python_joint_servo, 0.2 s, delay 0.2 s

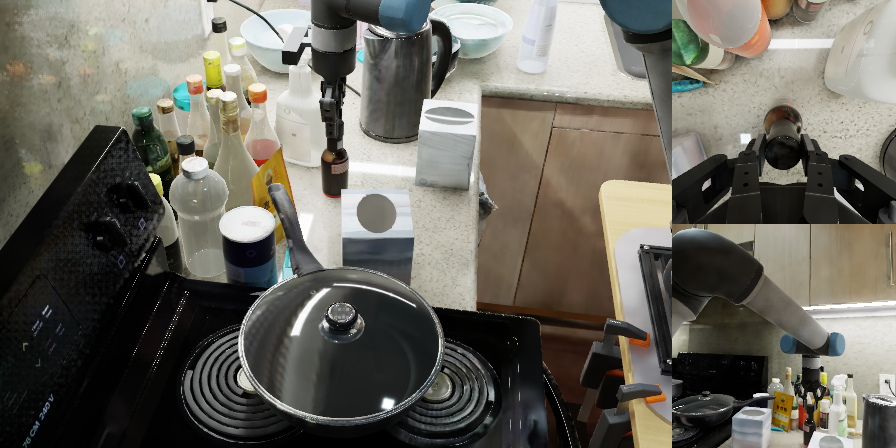R joints -204 -63 83 -111 -90 -24, 660 -148 156, 0 0 -100, 0 -100 0, 31. Camera 456 949 860, 14 -75 -65, -98 -18 0
arm.servo_j([-3.561, -1.094, 1.454, -1.932, -1.572, -0.419])
arm.gripper.move(0.031)

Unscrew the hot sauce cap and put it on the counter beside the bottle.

arm.servo_j([-3.561, -1.110, 1.425, -1.886, -1.573, -0.419])
arm.gripper.move(0.000)
